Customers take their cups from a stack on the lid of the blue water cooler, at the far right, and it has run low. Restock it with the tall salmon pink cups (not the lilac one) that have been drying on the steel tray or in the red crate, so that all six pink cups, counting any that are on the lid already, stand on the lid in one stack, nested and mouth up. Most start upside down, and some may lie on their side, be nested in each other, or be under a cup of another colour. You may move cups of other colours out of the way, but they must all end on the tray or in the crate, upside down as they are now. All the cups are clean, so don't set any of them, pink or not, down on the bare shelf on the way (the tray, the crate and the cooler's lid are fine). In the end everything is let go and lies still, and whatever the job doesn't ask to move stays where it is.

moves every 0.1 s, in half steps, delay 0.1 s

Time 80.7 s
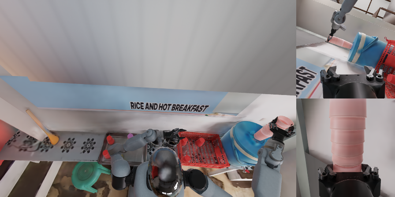C549 R740663346565476572427505568076e648709219 L589726347600498504503592462081e434766322

R499514496501500501527
R499508496500500503527
R499504496500500503523
R497500494500500500508
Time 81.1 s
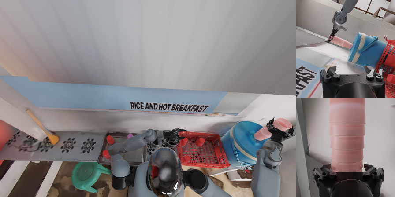C549 R740665346565477572426504568097e647709218 L589726347600498504503592462081e434766322

R494496491
R490490487
R483482480
R476476473
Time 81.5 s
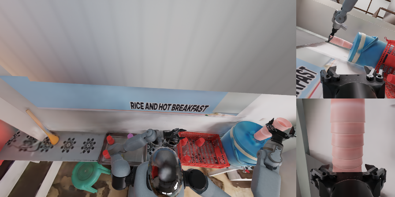C549 R739664345565477572426504568100e646709217 L589726347600498504503592462081e434766322

R471470470
R468466467
R471466467
R472470468
